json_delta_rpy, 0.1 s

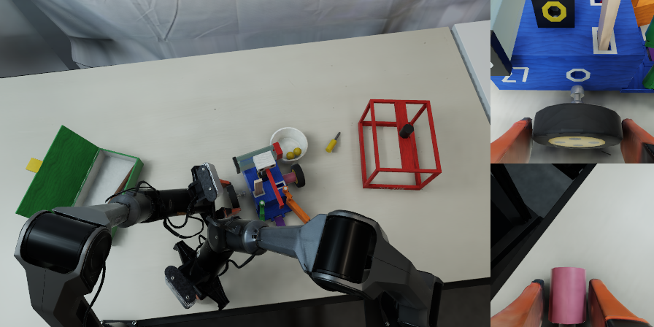R 85 140 19, -33 49 -80, 84 54 -2, 24. L 278 29 34, 18 -75 -64, -98 -22 -2, 57. Camera 9 -5 867, 39 -1 -92, -12 -99 -4

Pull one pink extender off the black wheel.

{"right": {"grip": 0.00}, "left": {"grip": 0.16}}
